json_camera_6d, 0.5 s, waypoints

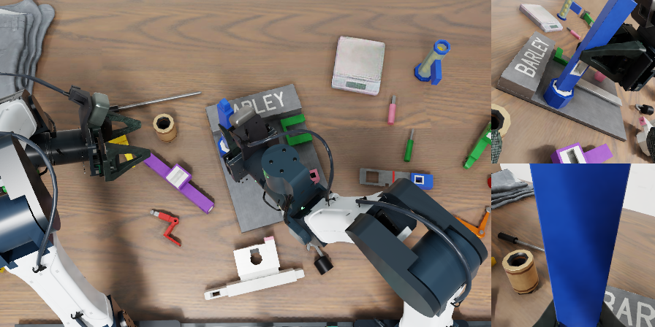R -34 -67 871, -60 -65 47, 79 -59 20, 16. L -189 -44 845, 94 -13 32, 33 59 -73, 90. Camera 925, 0 -33 -95
{"right": {"position": [-0.034, -0.067, 0.871], "rotation": [-0.148, -0.486, -0.861, 0.786, -0.586, 0.195], "gripper": 0.016}, "left": {"position": [-0.189, -0.044, 0.845], "rotation": [0.089, -0.795, -0.600, 0.333, 0.591, -0.734], "gripper": 0.090}}

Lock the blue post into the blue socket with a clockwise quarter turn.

{"right": {"position": [-0.031, -0.068, 0.871], "rotation": [-0.047, -0.539, -0.841, 0.968, -0.233, 0.096], "gripper": 0.000}, "left": {"position": [-0.189, -0.044, 0.845], "rotation": [0.089, -0.796, -0.599, 0.333, 0.591, -0.735], "gripper": 0.091}}
